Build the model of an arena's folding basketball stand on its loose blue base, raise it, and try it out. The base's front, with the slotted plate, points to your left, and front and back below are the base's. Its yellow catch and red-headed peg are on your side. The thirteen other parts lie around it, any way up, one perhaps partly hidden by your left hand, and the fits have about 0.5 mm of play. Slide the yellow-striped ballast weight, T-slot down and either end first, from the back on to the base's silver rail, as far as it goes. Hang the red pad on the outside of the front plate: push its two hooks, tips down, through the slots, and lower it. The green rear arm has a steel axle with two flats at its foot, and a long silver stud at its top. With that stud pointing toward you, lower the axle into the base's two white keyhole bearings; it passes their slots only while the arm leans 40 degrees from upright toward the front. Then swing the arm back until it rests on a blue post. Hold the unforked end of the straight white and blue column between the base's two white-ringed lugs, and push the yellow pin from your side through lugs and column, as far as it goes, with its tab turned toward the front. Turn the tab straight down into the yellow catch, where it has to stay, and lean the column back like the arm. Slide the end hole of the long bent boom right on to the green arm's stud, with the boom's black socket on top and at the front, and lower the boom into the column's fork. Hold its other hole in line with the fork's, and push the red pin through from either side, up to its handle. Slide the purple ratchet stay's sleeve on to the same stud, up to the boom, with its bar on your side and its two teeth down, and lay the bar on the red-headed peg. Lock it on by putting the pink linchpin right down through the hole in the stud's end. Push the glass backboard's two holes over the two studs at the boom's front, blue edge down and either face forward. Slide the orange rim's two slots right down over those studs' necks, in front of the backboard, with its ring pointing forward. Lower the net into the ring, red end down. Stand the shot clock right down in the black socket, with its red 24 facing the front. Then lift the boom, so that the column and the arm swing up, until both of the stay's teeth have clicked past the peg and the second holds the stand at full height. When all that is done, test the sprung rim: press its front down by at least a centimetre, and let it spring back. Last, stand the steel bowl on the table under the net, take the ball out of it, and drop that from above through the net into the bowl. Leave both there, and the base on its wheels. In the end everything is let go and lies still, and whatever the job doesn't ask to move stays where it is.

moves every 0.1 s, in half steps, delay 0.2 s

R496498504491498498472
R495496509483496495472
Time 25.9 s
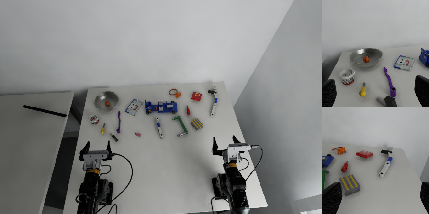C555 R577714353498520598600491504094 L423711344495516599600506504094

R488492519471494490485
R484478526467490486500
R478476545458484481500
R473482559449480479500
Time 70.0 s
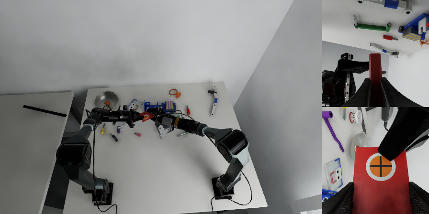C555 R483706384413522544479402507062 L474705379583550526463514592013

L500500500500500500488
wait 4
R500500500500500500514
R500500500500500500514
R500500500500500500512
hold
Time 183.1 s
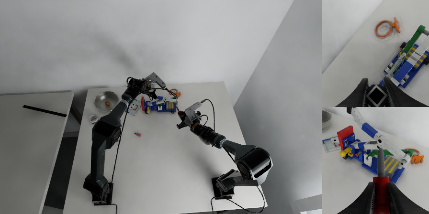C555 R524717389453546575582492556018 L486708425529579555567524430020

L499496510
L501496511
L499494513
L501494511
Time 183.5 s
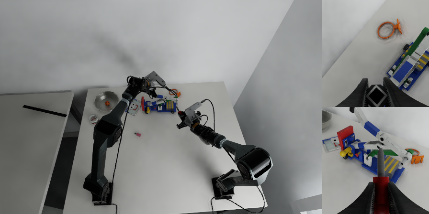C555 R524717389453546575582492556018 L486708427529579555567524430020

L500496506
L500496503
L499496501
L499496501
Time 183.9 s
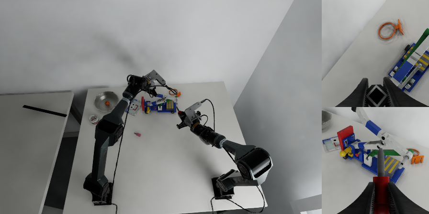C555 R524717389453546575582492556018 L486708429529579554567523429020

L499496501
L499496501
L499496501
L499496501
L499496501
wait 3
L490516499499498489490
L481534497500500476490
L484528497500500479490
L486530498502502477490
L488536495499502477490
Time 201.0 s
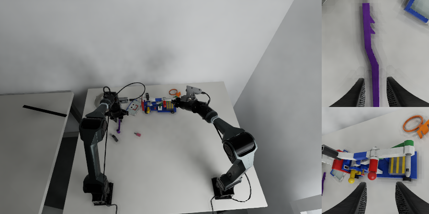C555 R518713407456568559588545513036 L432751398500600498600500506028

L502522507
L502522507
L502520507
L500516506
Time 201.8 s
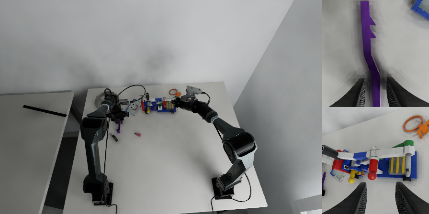C555 R518713407456568559588545513036 L432756398500600498600500506028

L502502504
hold
L500500500500500500473
L500500500500500500473
L500500500500500500486
L500500500500500500493
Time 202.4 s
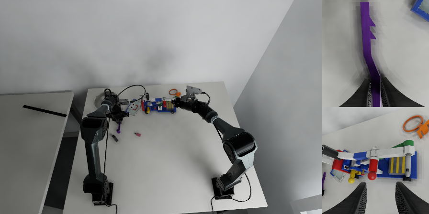C555 R518713407456568559588545513036 L432756398500600499600500506008

L500500500500500500493
L500500500500500500493
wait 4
R511494499507500493500 L504480498500500497493
R524490497514498488500 L508460500
R538480494524496479500 L545452498502490486493
R548466489533492473500 L582444496502480474493
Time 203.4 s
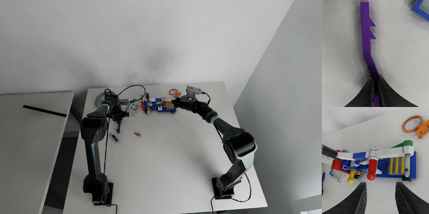C555 R519714407457568560589544513036 L432756398500600498600500506008

R557450487546488464500 L628442492502470459493
R564442483553484459500 L659444488499464450493
R561438477557482455500 L673438481496458445493
R557438473558480453500 L677434477493456442493
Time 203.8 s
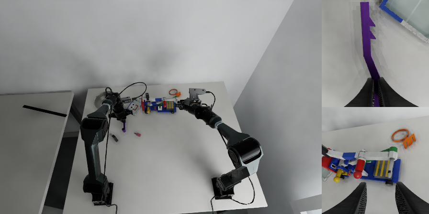C555 R528710404465562570594524525036 L447749398515599499597485519008

R545438468560478452500 L676424475488454441493
R538438464561476453500 L673416476486454438493
R528440458561474453500 L669406474480454439493
R519442452560474454500 L666398472477454436493
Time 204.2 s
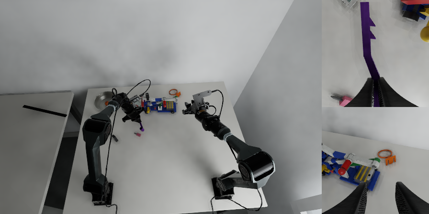C555 R537703398469548582592492539036 L473741393541591500583463541008

R507448444560470457500 L660388469471456436493
R500452438560468457500 L654382467467456435493
R488460430559466459500 L640378467464460438493
R479466422557464460500 L626378468463462440493
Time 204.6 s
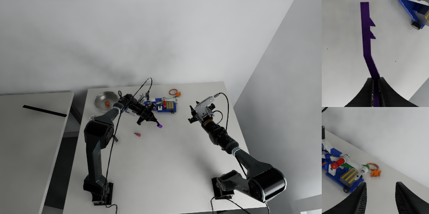C555 R542696389465529589579458545036 L496729389564576501558450564008

R473476419553466465500 L605386473465468447493
R469484418548466468500 L588394477466472451493
R468492428541468472500 L570406482471478458493
R468498436533472478500 L559412483475482462493
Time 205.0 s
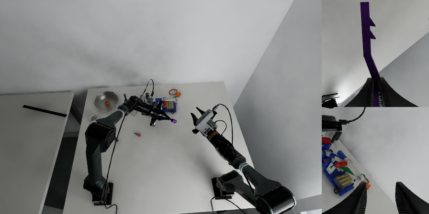C555 R540692376453512587558430541036 L512717384580561502534452581008

R468502449526476483500 L547420486480486466493
R471506460521480489500 L542424487481488470493
R471506484512486495500 L531434490486492474493
R472504504506490500500 L522444493489494479493
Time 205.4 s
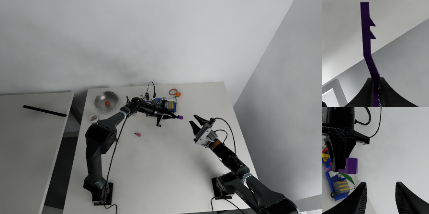C555 R536692366443504582543416534036 L518711383585552504523457587008

R478502512 L518450495492496482493
R487506515496498504500 L515454495493496483493
R489504512495498506500 L515454495496496483493
R491504510495498506500 L515454495496498483493
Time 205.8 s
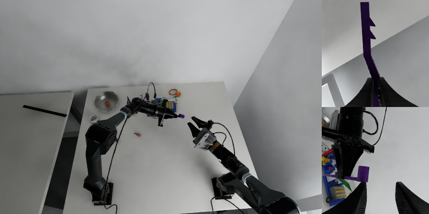C555 R534691365440500580539413530036 L519710383586550504520458589008

R491504510493498505500 L514458496496498486493
R491504510493498505500 L511470497497500489493
R492500509495500506500 L508480497498500493493
R495498506496500504500 L504488498
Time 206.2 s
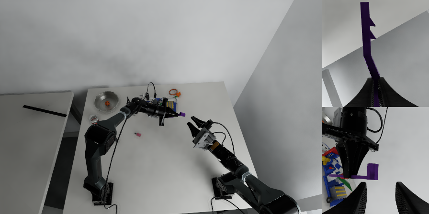C555 R534691366440501580539413531036 L520706382588546505517459590008

R499498504 L501494499
hold
hold
hold
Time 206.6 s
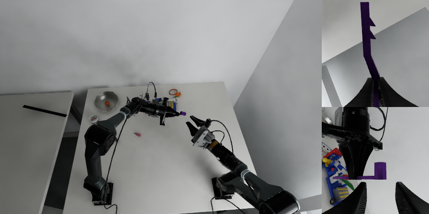C555 R533692367440502580541415534036 L521705382590544505515459590008

hold
R495500512501496501500
R489502525
R483496531
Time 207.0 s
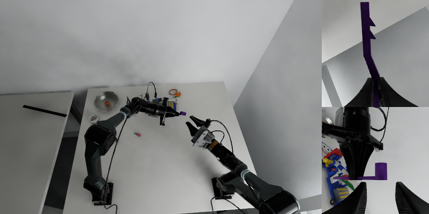C555 R532692367439502579541415533036 L521704382590544505516459590008

R479498532
R482496529
R483494525
R488494519
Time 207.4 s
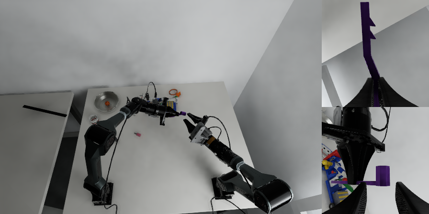C555 R529693372438503578540416535036 L521704382590544505516459590008

R492492515
R496492507
R499492501
R500492497
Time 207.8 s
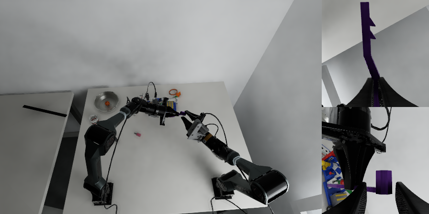C555 R527694375438503578540415535036 L521704382590544505516459590008

R500490497
R500492497
R501492499
R503492497
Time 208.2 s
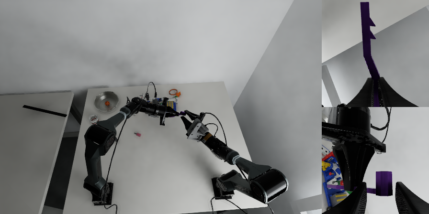C555 R527693375438503578541416535036 L521704382590544505516459590008

R501494499
R501494499
R501494499
R501496499
R501496499
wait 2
R499500499500498500464
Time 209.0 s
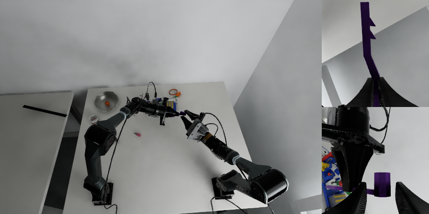C555 R527693375438502578541415534036 L521704382590544505516459590008

R499500499500498500464
R499500499500498500478
R499500499500498500483
R500500500500500500483
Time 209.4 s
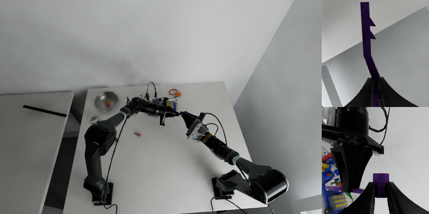C555 R527693375438502578541415534018 L521704382590544505516459590008

R499500499500500500483
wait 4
L500500500500500500514
L500500500500500500514
L500500500500500500511
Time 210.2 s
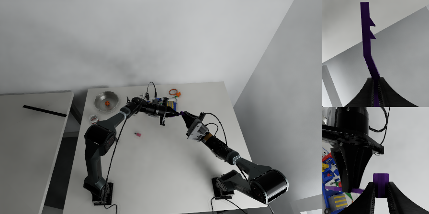C555 R527692375438502578541415534018 L521704382590544505516459590010

hold
hold
hold
hold
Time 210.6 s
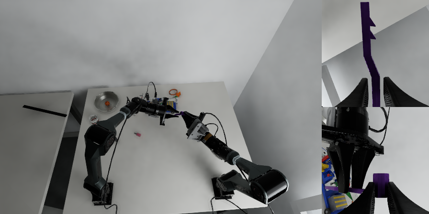C555 R527692375438502578541415534018 L521704382590544505516459590021

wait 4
L482492500
L463482499
L452480494509504508500
L449488491518508519500
R508506515493506502490 L460502491531514531500
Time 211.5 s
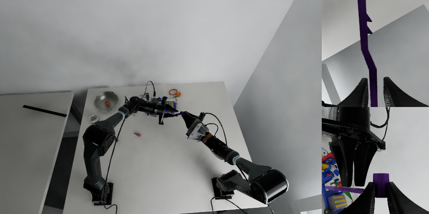C555 R527692375438502578541415534018 L517700382590543506515457589021

R513510530486510506490 L471512496542516538500
R521516551476518511490 L479510508550514540500
R525522565468524514490 L485506516557514541500
R535536580458534519490 L487496529561512539500
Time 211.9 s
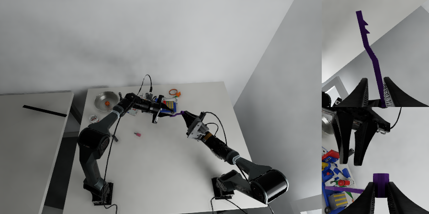C555 R528693378440504580544418536018 L512699380583556507531444577021

R543546587452538524490 L485488538564510539500
R541554583449538527490 L484480548566506535500
R536558576446538530490 L484474550563506532500
R533560568448536531490 L486470552558504525500
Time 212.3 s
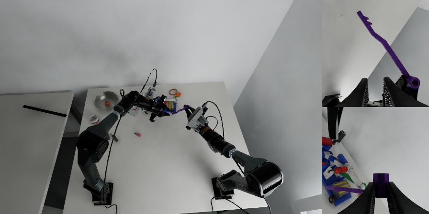C555 R533698388454516587558431543018 L510697381573567515549434557021

R529560561446536532490 L487468553553502521500
R520562550448534534490 L490470550549498517500
R513562542451532534490 L491470549546498515500
R505562534449530535490 L493470547540496512500
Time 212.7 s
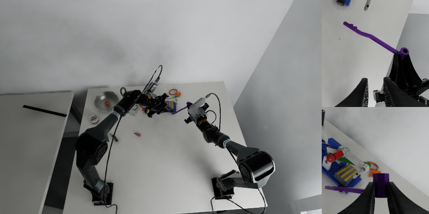C555 R537708398469536588578458545018 L508694384565571526561430537021

R499560528451528537490 L495470547537496509500
R488558522450526538490 L497474543530496506500
R482556516451526539490 L498480541526494502500
R475552510450524541490 L498484538523494502500
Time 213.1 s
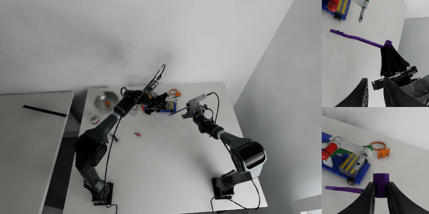C555 R537720404475556579593492535018 L507691386561572533566430527021

R468548506451522542490 L499486537521494500500
R462540501453518541490 L499486537521494500500
R457534497457514539490 L499486537521494500500
R457524494462508533490 L500486533518494500500
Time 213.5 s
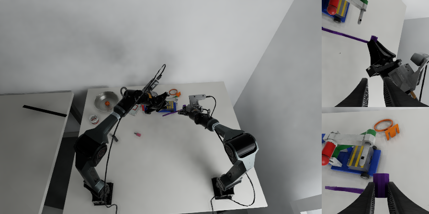C555 R531728406471570566596524518018 L507690386561571534567430526021

R459516492468506530490 L501488525514496499500
R464508492472504526490 L502492518510498498500
R468504493477502522490 L502496510
R481498491484498515490 L502500507
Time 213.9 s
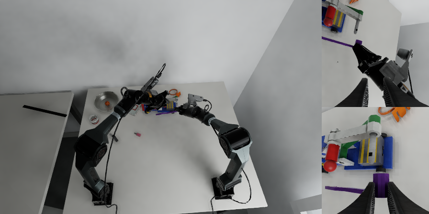C555 R524733407463574556591542505018 L507689390560569541566429522021

R488494489490496508490
R495492488494492503490
R496490486496492502490
R496490486496490502490
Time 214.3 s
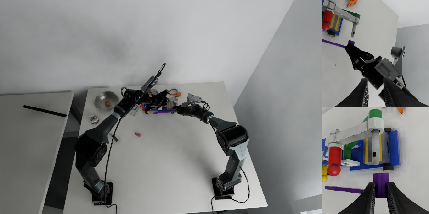C555 R522733407460575553588547499018 L507688390560568542566428521021

R495490485496490502490
R493490499496492502490
R492490515
R494490516
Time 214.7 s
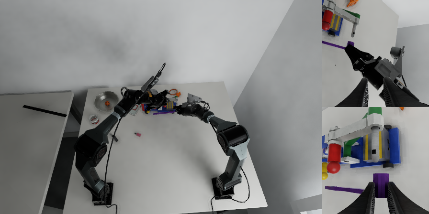C555 R522734406458576550588548500018 L507688390560568542566428521021

R499500507
R501506499
R501506496
R501504499
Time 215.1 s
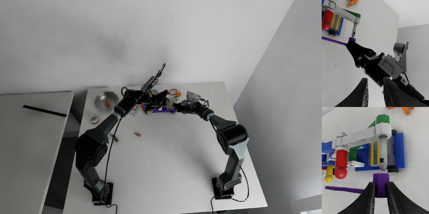C555 R521732409458575551587549502018 L507689390560568541566428521021

hold
hold
hold
hold
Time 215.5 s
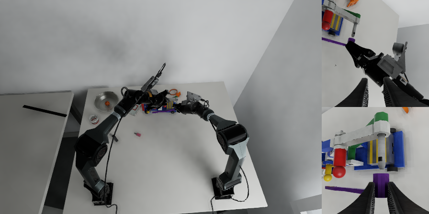C555 R521732408457575550587548501018 L507689390560568541566428521021

hold
hold
R500500503
R500500506
R500500506
R502500504
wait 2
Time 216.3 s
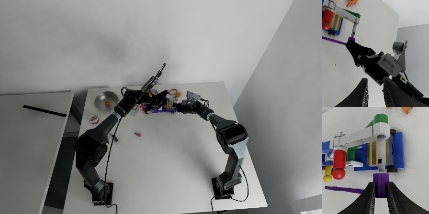C555 R521732409457576550587548501018 L508689390560568541566428521021

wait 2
R499500501
R500500503500500503490
R500500506
R499498507
R498498509
R498498509
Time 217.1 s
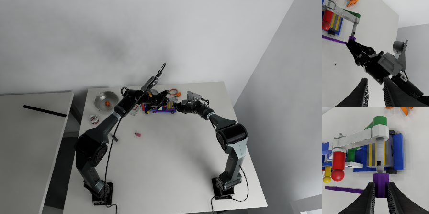C555 R522733410457575550587549501018 L508689390560568541566428521021

R499500510
R499500510
R499500507
hold
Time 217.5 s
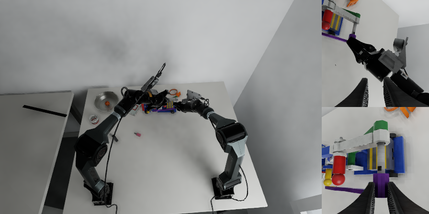C555 R521732412457575550587549501018 L508689390560568541566428521021

hold
hold
hold
R499500504
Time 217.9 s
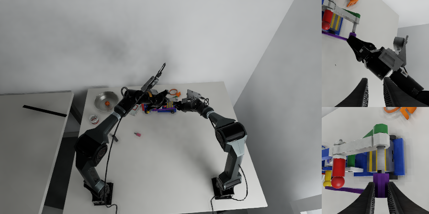C555 R521732412457575550587549501018 L508689390560568541566428521021

R499500510
R501500511
R499500513
R499498516
R501498514
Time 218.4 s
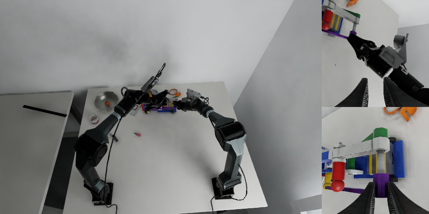C555 R521733414457575550587549501018 L508689390560568541566428521021

R501498514
R499498516
R499498513
R499498513
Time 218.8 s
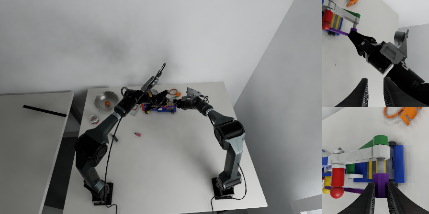C555 R521733417457575550587549501018 L508689390560568541566428521021

R499498516
R498498514
R498498514
R499498513
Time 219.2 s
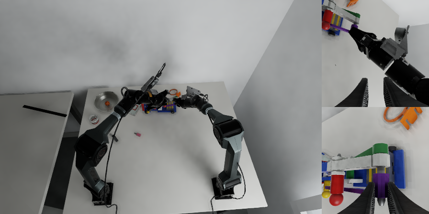C555 R521733419457575550587549501018 L508689390560568541566428521021

R499496513
R499496507
R499496504
R499498504
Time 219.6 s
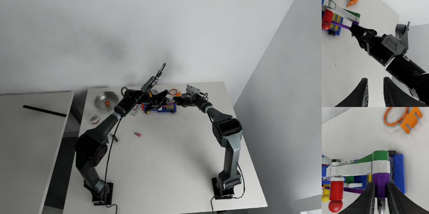C555 R521733421457576549587549501018 L508689390560568541566428521021

R499498504
R499498504
R499498504
R499498504
R499498504
R500498503
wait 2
R499498501501500493490
R500498500499498486490
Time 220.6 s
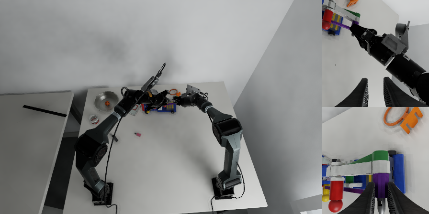C555 R521733421457576549587549501018 L508689390560568541566428521021

R500498500501498487490
R500500497500498492490
R498500496
hold
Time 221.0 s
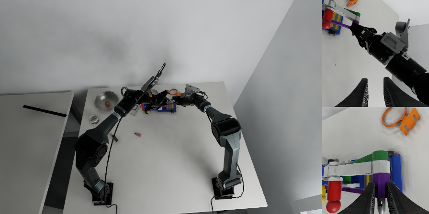C555 R521733421460578549589545502018 L508689390560568541566428521021

hold
hold
hold
hold
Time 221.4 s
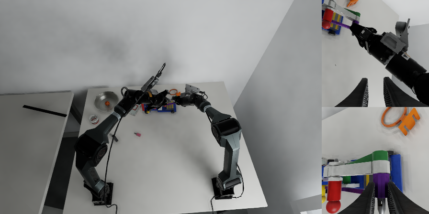C555 R521733421461578549590544501018 L508689390560568541566428521021

hold
R500500497500500500520
R499500499500500500520
R500500500500500500516
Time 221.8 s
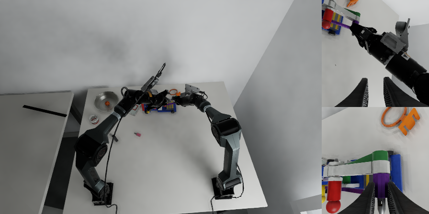C555 R521733421461578549590544501020 L508689390560568541566428521021

hold
hold
hold
hold
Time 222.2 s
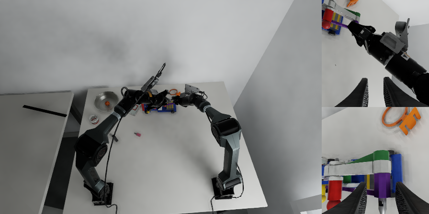C555 R521733421461578549590544502036 L507689390560568541566428521021

R509484490 L480504504500494503500
R517468478 L459508509502490504500
R499462453503488494500 L430514512503484508500
R481462432504478490500 L406512515503478511500
R447476406508462483500 L387512514505476515500
R419492387510448477500 L377514511505474515500
R410504376513438471500 L386518504505474515500
